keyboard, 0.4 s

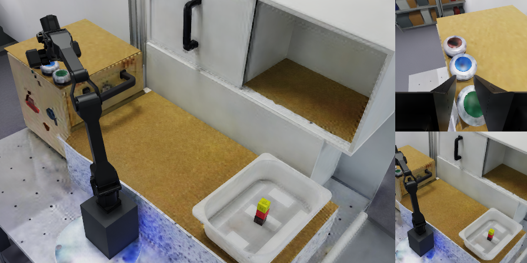R -499 882 1423, -38 68 63, 86 1 51, 27. Camera 1184, 4 65 76, 100 -6 0

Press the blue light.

> a9 f5 w17 x27
